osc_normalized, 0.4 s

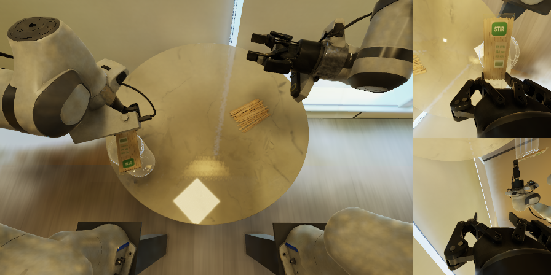R 486 -100 335, 25 97 0, -94 24 25, 88. L 329 248 166, 0 -2 -100, -27 96 -2, 60. Camera 68 7 718, 40 0 -92, 1 -100 0

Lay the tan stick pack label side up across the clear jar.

[0.000, 0.000, 0.000, 0.000, 0.000, 0.000, -1.00, 0.002, 0.002, 0.002, 0.000, 0.000, 0.000, -0.06]
